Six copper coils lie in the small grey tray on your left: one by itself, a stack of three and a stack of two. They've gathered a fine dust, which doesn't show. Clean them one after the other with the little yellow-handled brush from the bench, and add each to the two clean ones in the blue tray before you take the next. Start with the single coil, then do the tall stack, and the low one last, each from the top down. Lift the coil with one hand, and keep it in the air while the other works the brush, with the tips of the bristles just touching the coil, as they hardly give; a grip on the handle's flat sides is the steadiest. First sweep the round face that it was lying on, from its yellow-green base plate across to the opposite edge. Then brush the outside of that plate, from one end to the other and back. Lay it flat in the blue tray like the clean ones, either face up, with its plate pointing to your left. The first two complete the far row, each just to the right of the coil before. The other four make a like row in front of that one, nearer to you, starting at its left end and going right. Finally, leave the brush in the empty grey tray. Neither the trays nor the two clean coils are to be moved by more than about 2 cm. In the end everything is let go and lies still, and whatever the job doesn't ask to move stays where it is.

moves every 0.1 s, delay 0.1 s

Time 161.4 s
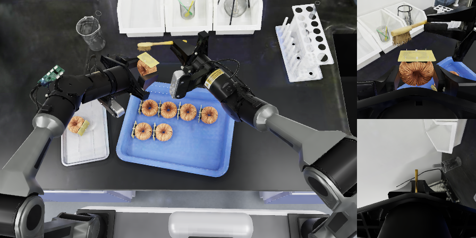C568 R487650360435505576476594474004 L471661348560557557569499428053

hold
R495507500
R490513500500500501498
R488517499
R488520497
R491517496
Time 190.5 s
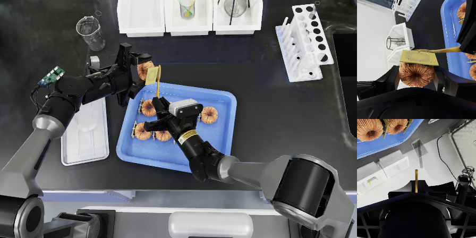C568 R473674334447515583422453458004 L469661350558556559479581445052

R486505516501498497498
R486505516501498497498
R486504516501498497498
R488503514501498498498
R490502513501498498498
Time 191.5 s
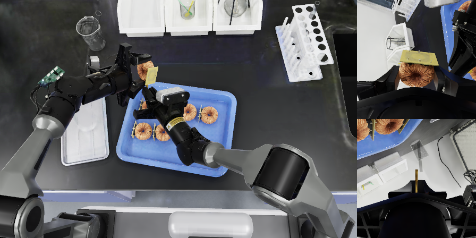C568 R466677344446515583422454457004 L469661350558556559479581445052

R528494520511496488498
R532486521515496484498 L500500500487489488490
R530477519517496484498 L500500500474478475490
R524469516518496484498 L500500500464469465490
R520467513518495483498 L500500501461467462490
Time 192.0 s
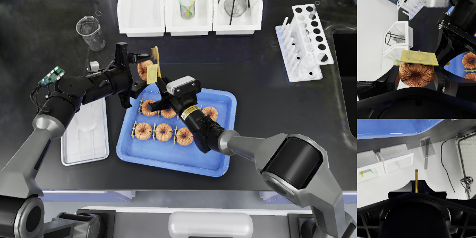C568 R476675351444513582418474448004 L469661349558556559500572431052

R517467510518496482498 L500500501460466462490
R515468508517496482498 L499500501460466462490
R514469508516496482498 L499501501460466461490
R514470508516496482498 L499501501460466461490
R510478506511498488498 L498502501472477474490
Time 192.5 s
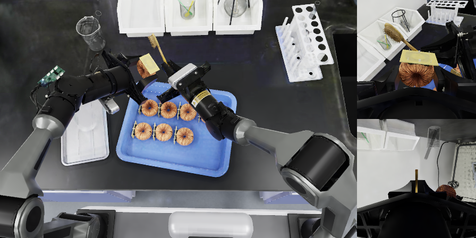C568 R481663355440507579421507439004 L471661348560556557562512423052

R509477507510499490498 L498502501484487485490
R509477507509499491498 L499502501494495495490
R510476508510499491498 L499502501497498498490
R508480506507499494498 L499502501497498498490
R507482506506500496498 L498502501
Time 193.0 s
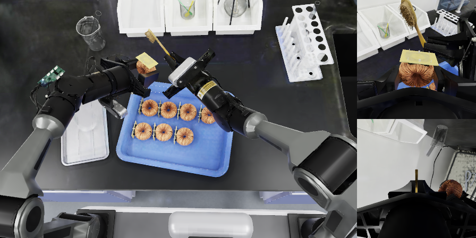C568 R483657357437506577427528438004 L471661348560556557574488433052

R507484505505500496498 L499502501
R508484506505500496498
R508483506505500496498
R508483506505500497498
R508483506505501497498
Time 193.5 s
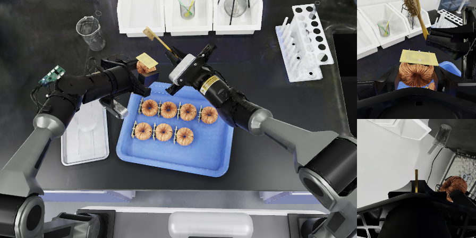C568 R484653358435506576431538438004 L471661348560556556574486435052

R507485505504501498498
R506488505518501481498
R506490504531501465498
R506492504541501453498
R506492504544501449498
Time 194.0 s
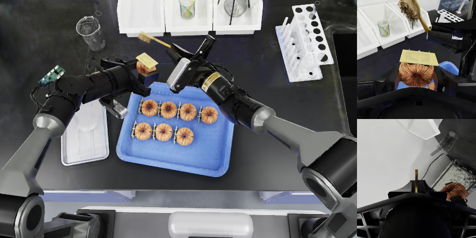C568 R485651358434506575447568449004 L471661348560556556574486434052

R506492504530501466498
R506492504516502484498
R506492504505502497498
R506491504
R506491504500502503498
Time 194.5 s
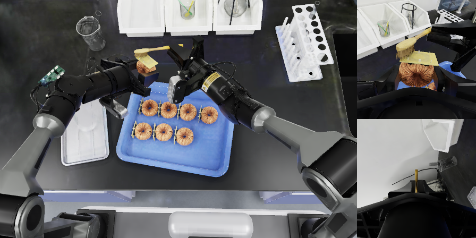C568 R485652358434507575482595475004 L471661348560557556574486434052

R506491504500502503498
R505492504500502503498
R503495503
R502497501
hold
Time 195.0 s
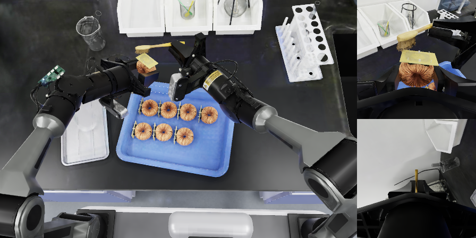C568 R486650359435505576480595476004 L471661348560557556574486434052

hold
hold
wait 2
R496506501
R492511502
R491516501
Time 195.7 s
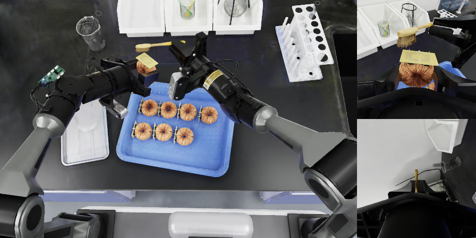C568 R486650359436505576478594476004 L471661348560557556574486434052

R489520498
R491518495
R493515494500499497498
R499513491500499497498
R504512488500499497498
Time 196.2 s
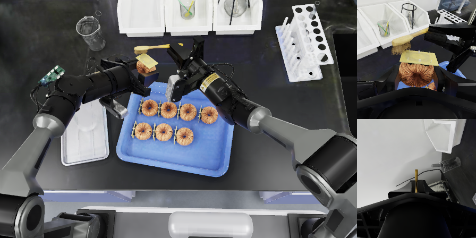C568 R485653359436504577477594476004 L471661348560557556574486434052

R509509484500499497498
R513505481
R515505481500498497498
R517504481
R514506484
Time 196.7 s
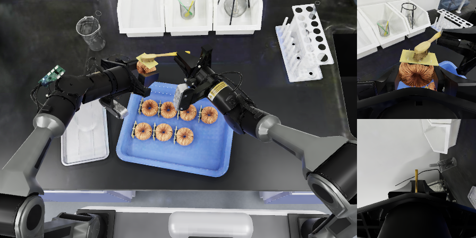C568 R490654354436504577478594476004 L471661348560557556574486434052

R509508487
R501512493
R496514497
R489513504
R483513510
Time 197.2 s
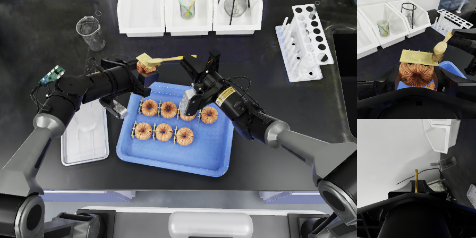C568 R493653351436503577477595477004 L471661348560557556574486434052

R478512514
R477511515498499497498
R478512514498499497498
R479512513498499497498
R484511509499499497498
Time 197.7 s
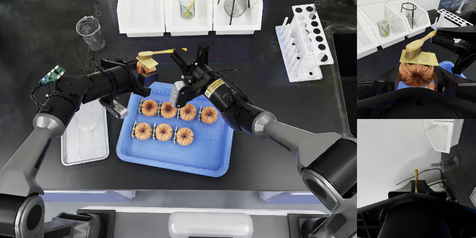C568 R486654357436503576477594477004 L471661348560557556574486434052

R488510505499499497498
R495493505499499497498
R501476507499499497498
R502479505499499497498
R502486502
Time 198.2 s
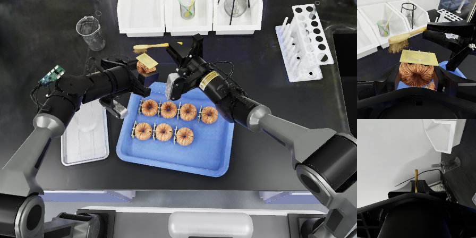C568 R484651361436504577477594476004 L471661348560557556574486434052

R499497500
R498504499
R498504499
R498502499
hold
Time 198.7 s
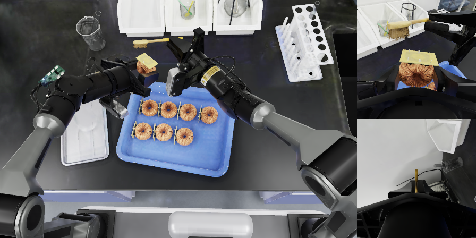C568 R485648361436505576479595476004 L471661348560557556574486434052

R511492499 L500500500511509510490
R524484499 L500500500521518520490
R532479498 L500499500527523526490
R534485501496503506498 L500499500533528532490
R532493504491505512498 L500500500538532537490
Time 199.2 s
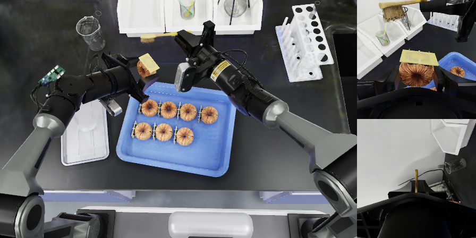C568 R491642361435504576478595477004 L471662348560557557560515421052

R532499506488508517498 L500500500542536542490
R533501507488509519498 L500499499544538543490
R535499507488509520498 L501499499544538543490
R536498507489509521498 L501499499545539544490
R536498507490509522498 L500499499545538544490
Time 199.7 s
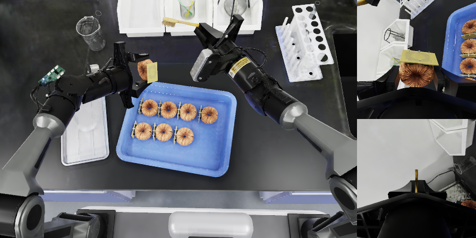C568 R504638363443501582456584468004 L469662350558557558493575434052

R536498506490510522498 L500500499545538544490
R536499505491510522498 L501500499545539544490
R537500504491510522498 L501500498545539545490
R538501504492509522498 L501500497545539544490
R538502503493509522498 L501500497545539544490
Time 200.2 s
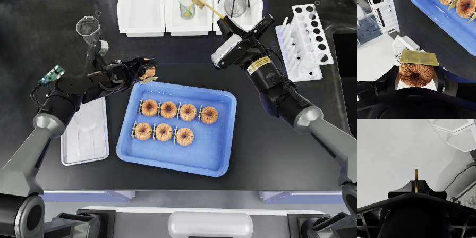C568 R518635365456497590429563468004 L469660351558555560428569507052

R538502502493509522498 L501501497545539544490
R537503501494510522498 L501501497545539544490
R538504501494510522498 L509510489529532534490
R538505500495510521498 L518520481512525525490
R539506499495510521498 L524527475500519519490
